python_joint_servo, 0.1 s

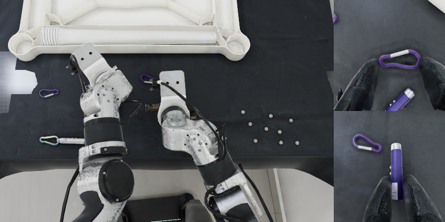R joints -49 -8 12 5 58 61 -57, 363 -55 34, 64 -1 -77, 0 -100 1, 12. L joints -84 -10 52 48 -3 49 51, 416 101 37, 40 27 -88, 55 -84 -1, 47. Camera 149 -8 719, 26 -5 -96, -11 -99 3
right.servo_j([-0.858, -0.138, 0.208, 0.080, 1.007, 1.062, -1.003])
right.gripper.move(0.012)
left.servo_j([-1.459, -0.170, 0.910, 0.836, -0.057, 0.849, 0.894])
left.gripper.move(0.047)

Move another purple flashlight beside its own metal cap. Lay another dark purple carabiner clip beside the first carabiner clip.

right.servo_j([-0.858, -0.138, 0.207, 0.079, 1.007, 1.063, -1.003])
right.gripper.move(0.000)
left.servo_j([-1.459, -0.171, 0.908, 0.835, -0.057, 0.850, 0.894])
left.gripper.move(0.040)
